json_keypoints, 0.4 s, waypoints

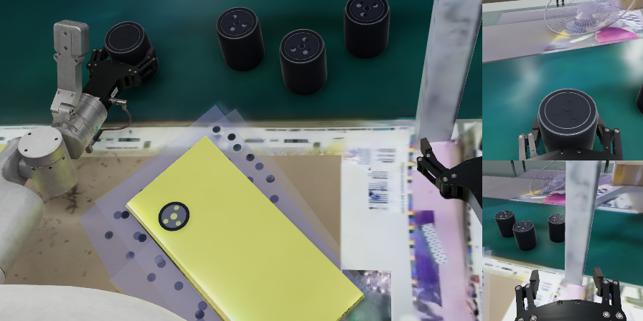R 363 -328 183, 94 25 -24, 27 -96 2, 71. L 621 148 58, 94 -22 -26, -23 -97 0, 70. Camera -19 -197 832, 48 16 -86, 6 -99 -15
{"right": {"points": [250.6, -358.2, 211.9, 350.8, -284.1, 181.6, 375.0, -371.3, 183.7]}, "left": {"points": [508.2, 174.2, 89.1, 611.1, 104.2, 58.2, 631.4, 192.1, 58.4]}}

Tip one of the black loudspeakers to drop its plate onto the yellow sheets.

{"left": {"points": [509.8, 171.0, 82.7, 612.5, 100.6, 51.7, 633.1, 188.9, 52.0]}}
